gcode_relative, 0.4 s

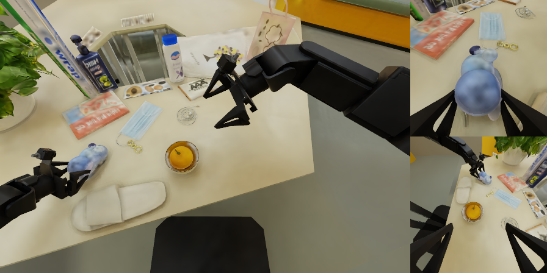R 489 4 223, -22 79 -57, 96 27 0, 98. L 396 426 38, 69 -27 -67, -36 -93 0, 67. Base. Camera 219 23 549, 50 0 -86, 0 -100 0

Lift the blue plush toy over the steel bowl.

T1 G91 G1 X1.3 Y-3.4 Z-4.9 A1.9 B-0.6 C0.8 S100.0
T2 G91 G1 X0.1 Y-8.0 Z17.1 A-0.7 B0.9 C-3.2 S61.0
